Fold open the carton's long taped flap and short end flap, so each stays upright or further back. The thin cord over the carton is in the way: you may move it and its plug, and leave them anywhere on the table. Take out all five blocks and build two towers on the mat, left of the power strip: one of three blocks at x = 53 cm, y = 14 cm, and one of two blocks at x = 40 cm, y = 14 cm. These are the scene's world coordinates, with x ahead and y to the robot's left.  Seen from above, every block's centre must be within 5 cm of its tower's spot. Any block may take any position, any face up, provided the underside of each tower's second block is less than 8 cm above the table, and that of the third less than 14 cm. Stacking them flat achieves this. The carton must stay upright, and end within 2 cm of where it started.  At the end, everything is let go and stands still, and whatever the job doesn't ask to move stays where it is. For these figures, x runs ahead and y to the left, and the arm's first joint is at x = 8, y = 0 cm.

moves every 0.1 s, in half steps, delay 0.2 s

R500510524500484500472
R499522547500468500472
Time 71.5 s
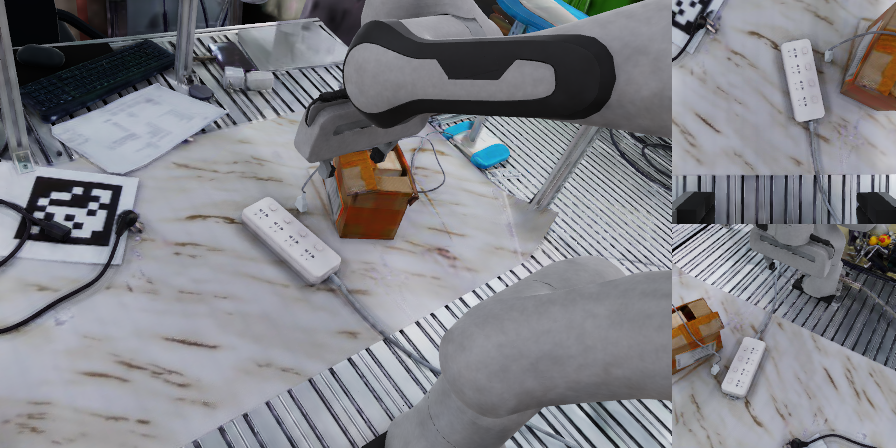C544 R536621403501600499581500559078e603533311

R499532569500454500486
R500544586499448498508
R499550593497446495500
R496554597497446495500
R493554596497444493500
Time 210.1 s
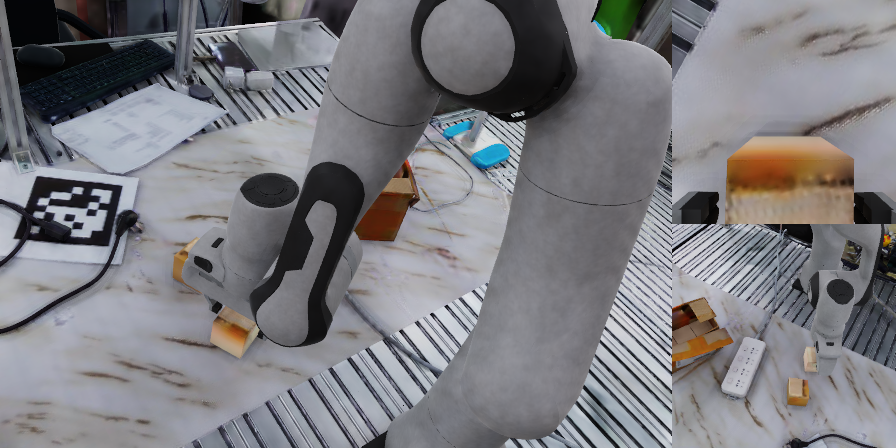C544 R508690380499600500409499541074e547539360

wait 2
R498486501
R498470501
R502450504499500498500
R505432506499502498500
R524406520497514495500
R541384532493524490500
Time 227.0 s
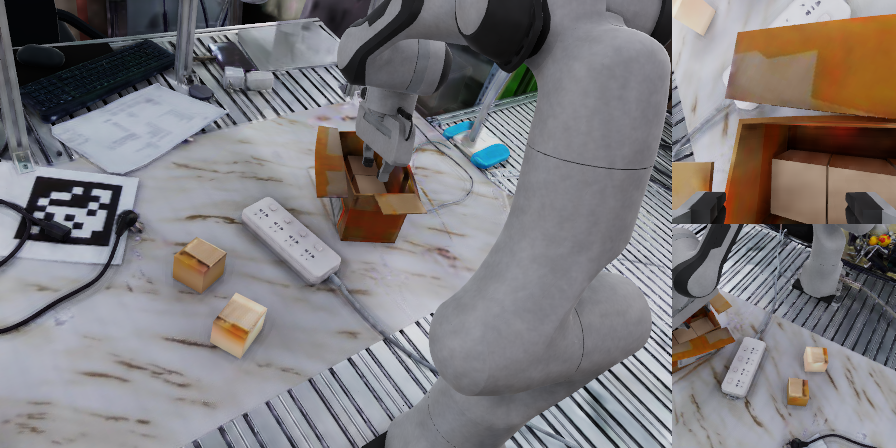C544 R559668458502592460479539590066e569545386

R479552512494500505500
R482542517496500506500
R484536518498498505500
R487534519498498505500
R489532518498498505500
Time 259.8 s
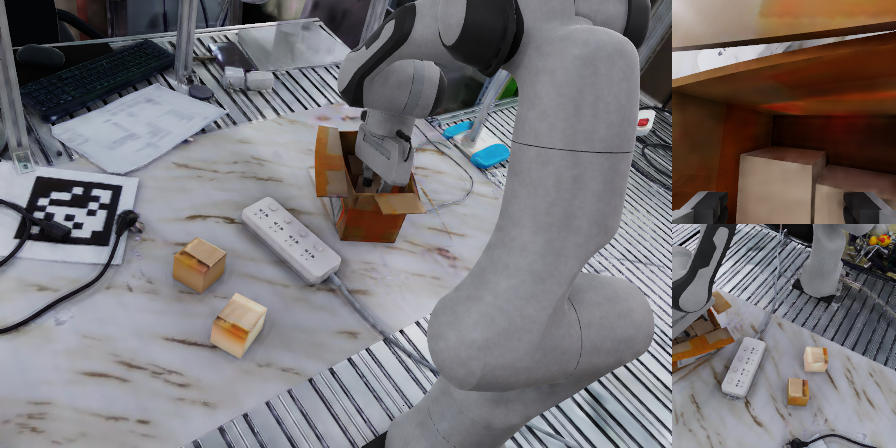C544 R563680460500591458478541588063e569552394

R473522490
R475522489
R477522489
R481522487
R483520488497504495500
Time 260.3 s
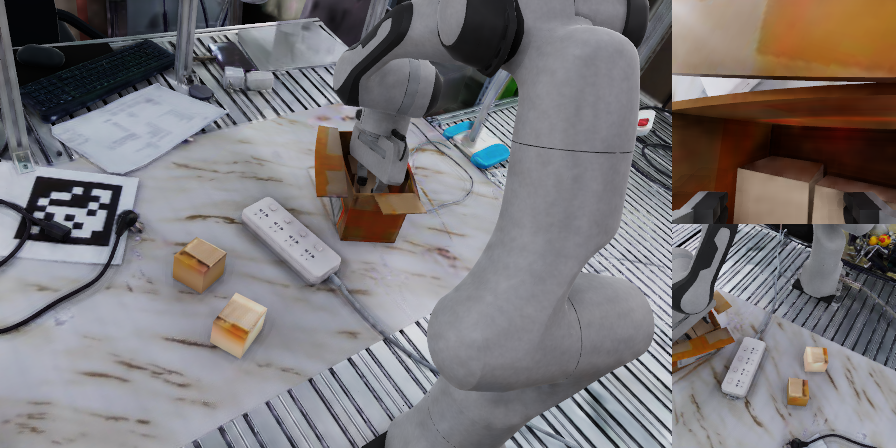C544 R560680460499591458477541588063e568552394

R485520487497504495500
R487520486497504495500
R488518488497504493500
R492518488498504492500
R495516489498504492500
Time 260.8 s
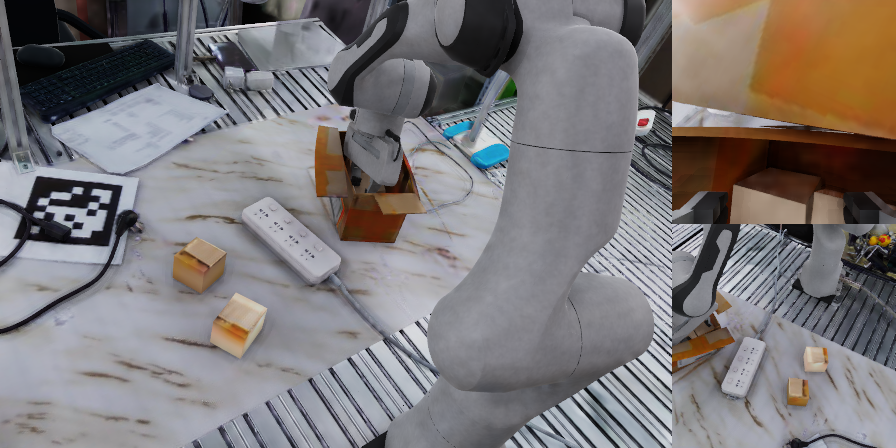C544 R557681460498591458476541588063e568552394

R499516489498504492500
R502514490498504492500
R505514491498504492500
R505514491498504492500
R505512491497504495500
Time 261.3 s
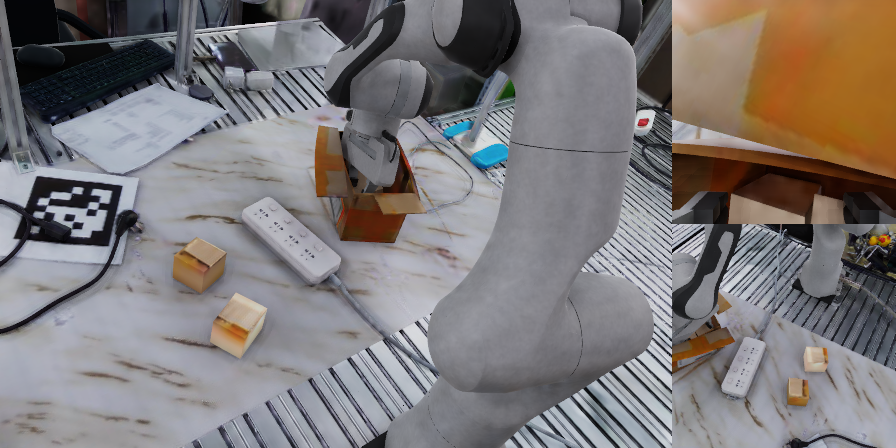C544 R556681459499591458476541588063e567552394

R507512492497504495500
R507512492497502495500
R507512492497502495500
R507512492
R507512492
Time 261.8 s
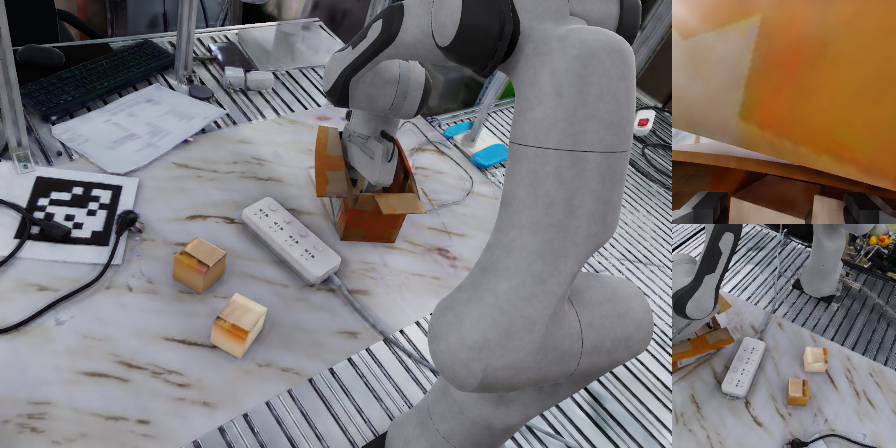C544 R556681459499591458477541588063e567553394

R507512492
R507510492
R507508492
R506508493
R505506491
R505504491
R505504491
R505504491
R505502491
R505502491
R506502493
R507502492
R507502492
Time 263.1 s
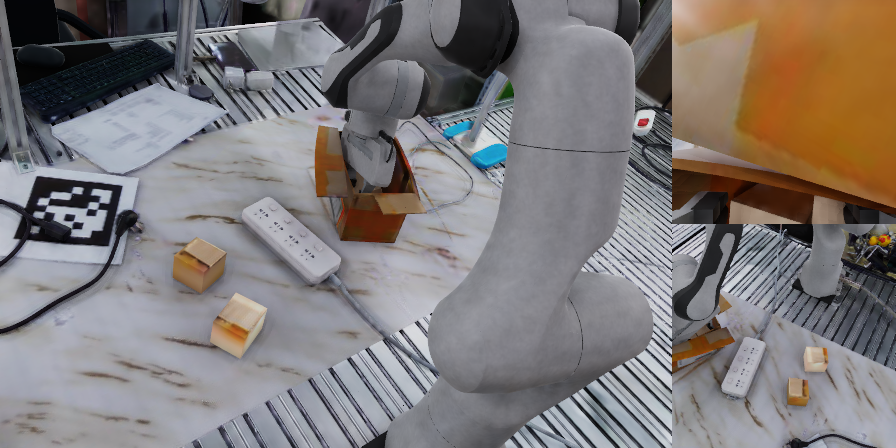C544 R555681459499591458479541589063e567553394

R508502494
R508502494
R508502494
R508502494
R508502494
R508502494
R508502494
R507502492
R506502493
R506502493
R505502491
R506502493
R506502493
R506502493
R506500493
R506500493
R506500493
R506500493
R506500495
R506500495
R506500495
R506500495
R506500495
R506500495
R511500495
R514500496
R516500497
R521500497
R522502496
R525502497
R528502498
R530502499
R532502498
R532502498
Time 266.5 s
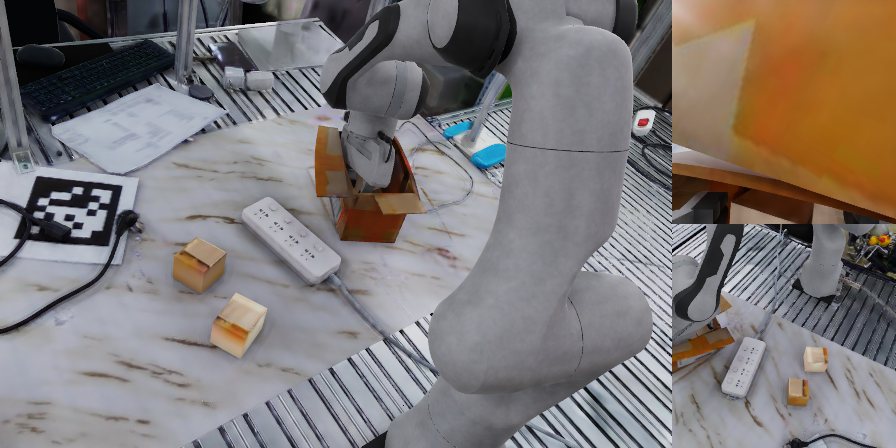C544 R555682459500591458479541589063e566553394

R528502498
R525504497
R522504496
R521504497
R521504497
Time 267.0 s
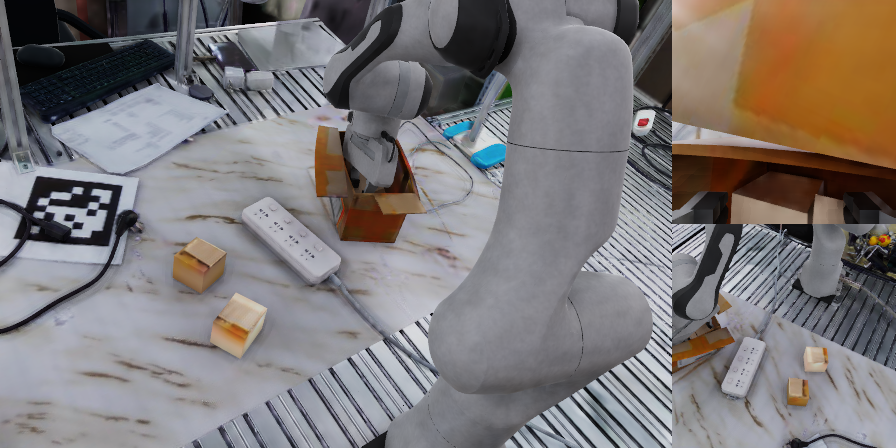C544 R557681459500591458480541589063e566553394

R521504497
R519504498
R518504496
R518504496
R518504496
R518504496
R518504496
R518504496
R518504496
R518504496
R521504497
R522504496
R523502498
R526502499
R525502497
R525502497
R525504497
R523504498
R523504498
R523504498
R523504498
R522504496
R521504497
R521504497
R521504497
R521504497
R521504497
R521504497
R521504497
R521504497
R521504497
R521504497
R521502497
R518498496
R516492497
R514488496
R512482497497496503500
R510478498497496503500
R507472497498496505500
R503460497498496505500
R501450497498496505500
R499434498500496504500
R497420503505496502500
R503414521520496495500
R508414532533496489500
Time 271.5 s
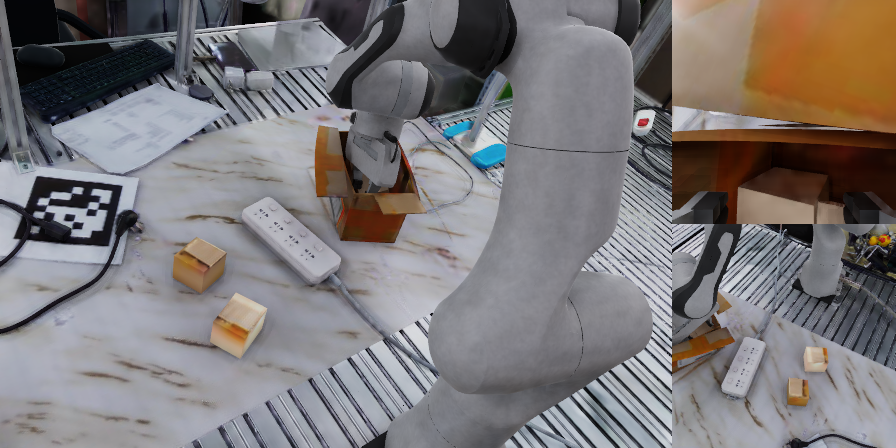C544 R558680459500590457481543589063e567552393

R517428541542498491500
R519444535545498497500
R520458528540498501500
R517462514529496500500
R514464511523496503500
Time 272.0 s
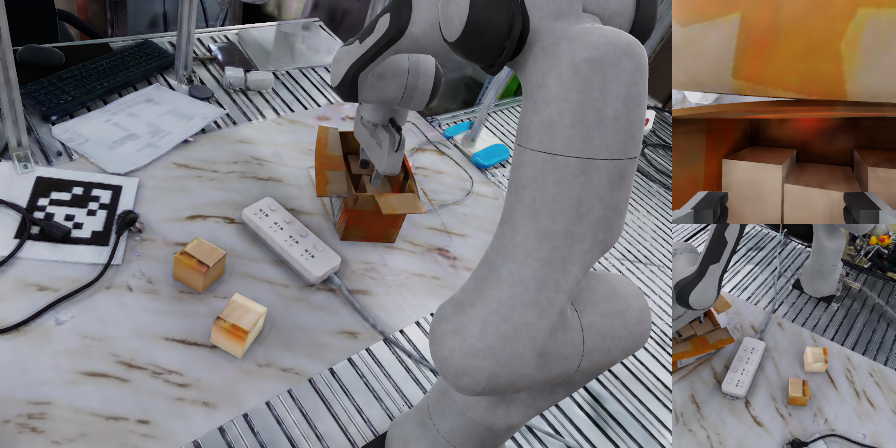C544 R561675467503597476483524595063e567548389

R510462513521494503500
R509460514521494503500
R509460514522494505500
R510458513520494506500
R510458513520494506500
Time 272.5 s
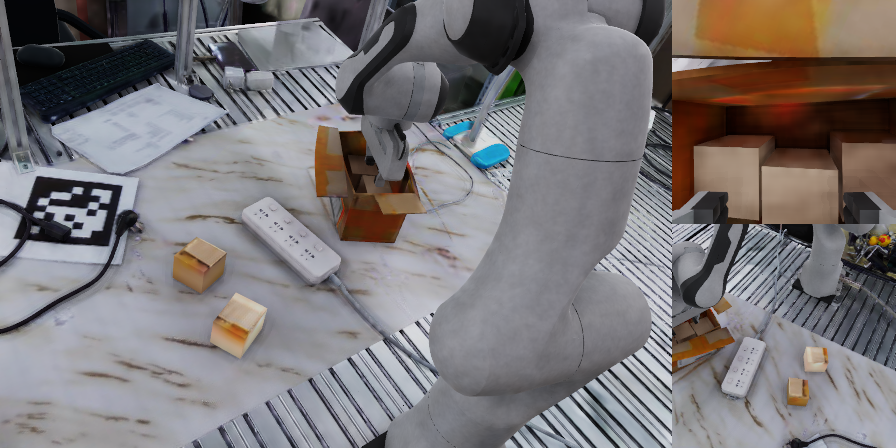C544 R563676470503599487484514598063e568547389

R509458511519494507500
R508458507514494507500
R503456501511494506500
R499456498507494506500
R497454499507494506500
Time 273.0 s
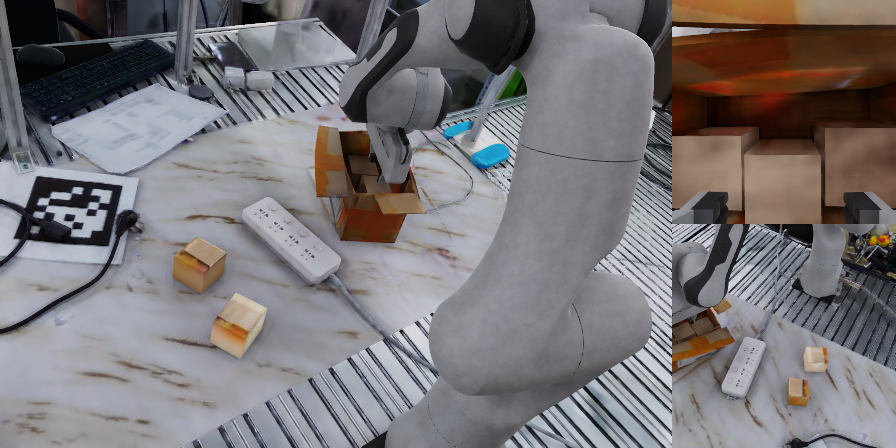C544 R565677473503600494484507598063e568547388

R497454497507492506500
R497454497507492506500
R497458497507494506500
R497464499504496505500
R496476500
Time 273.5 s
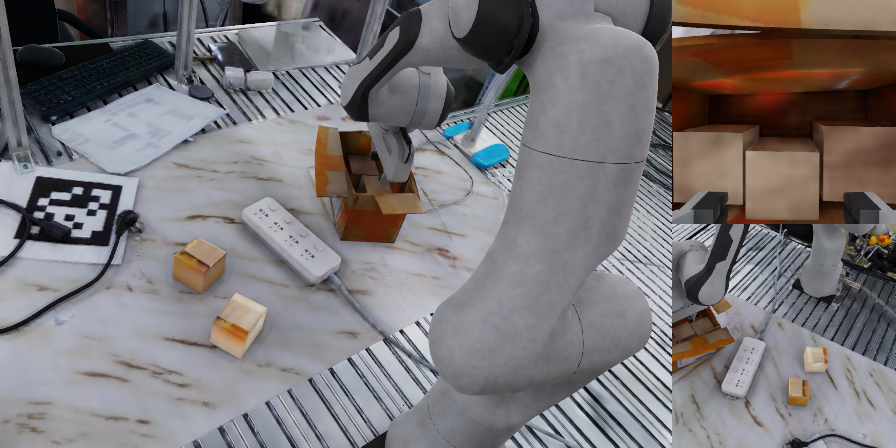C544 R565674472502600495481505598063e569546387

R496490502
R496502502
R499510503
R500510504
R501510506
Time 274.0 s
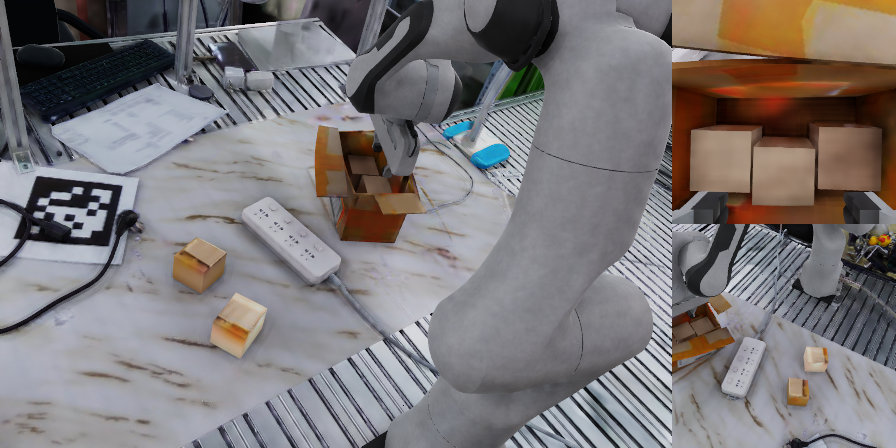C544 R565670472500600497480503598063e571543384

R501508506
R501508506
R501508506
R501508506
R502506508
R500502509
R500500509
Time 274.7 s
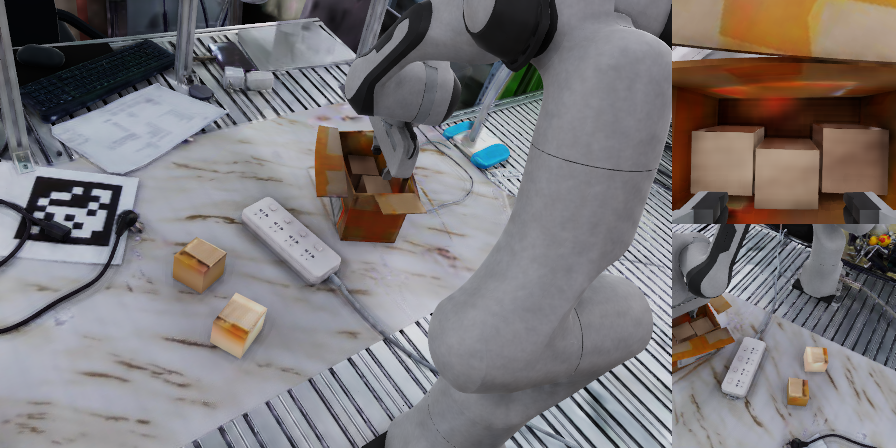C544 R565671471501600496480504598063e571543385

R499498507
hold
hold
hold
hold
